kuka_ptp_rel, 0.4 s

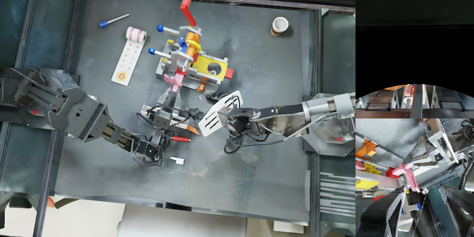R joints 12 0 26 -44 39 -89, -4 -15 155, 30 58 -75, -70 67 24, 49. L joints -22 43 16 80 94 -149, 57 51 55, 97 -23 -2, 23 97 1, 16. Camera -196 22 919, 19 1 -98, 9 -100 1

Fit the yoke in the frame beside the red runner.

R: GRIP(49.4)
L: PTP_REL {A1 0.32, A2 1.23, A3 -3.10, A4 0.40, A5 0.13, A6 1.88}
L: GRIP(10.9)
